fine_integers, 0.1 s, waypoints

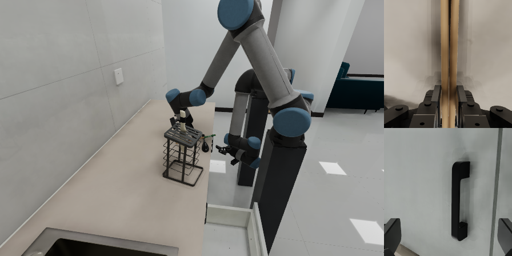R 283 1 221, 76 -64 0, 64 76 -1, 85. L 443 232 405, -37 -15 -92, 37 -93 0, 13. Camera 328 1123 952, 13 -87 -48, -99 -14 0
28327,65,22062,5437,15010,-5524,8481,44345,23169,40461,29440,5689,-6183,1273

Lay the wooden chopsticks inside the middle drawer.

28391,140,22144,5421,15068,-5494,8427,44345,23169,43461,29420,5802,-6308,2
